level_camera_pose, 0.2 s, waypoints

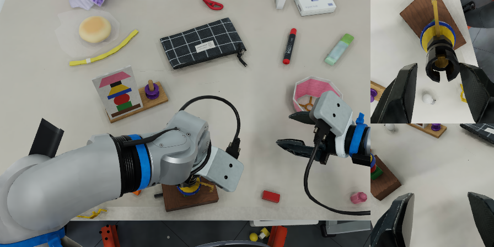R 193 499 229, -71 57 42, 51 0 86, 59. L 3 522 157, -1 100 2, -42 1 -91, 42. Camera 671, 0 90 44, 100 0 0
R548625307429557542551500586059 L501630289499600502458501409042

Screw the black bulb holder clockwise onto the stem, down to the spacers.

R548625307429557541550500586059 L500630289499600501511501401042
